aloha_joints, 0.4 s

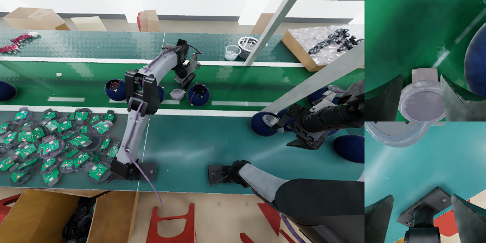R joints -45 75 70 -74 0 0, 150 -383 758, 14 -14 -98, -71 -71 0, 76. L joints -21 151 141 -60 16 27, 508 1 620, 21 -38 -90, -78 -62 7, 49. Camera 35 1 1145, 39 1 -92, 3 -100 0
[-0.369, 2.634, 2.463, -1.043, 0.276, 0.466, 0.57, -0.793, 1.311, 1.218, -1.283, 0.001, -0.006, 0.87]

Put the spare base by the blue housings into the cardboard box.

[-0.376, 2.638, 2.403, -1.000, 0.247, 0.437, 0.56, -0.793, 1.311, 1.218, -1.283, 0.001, -0.006, 0.88]
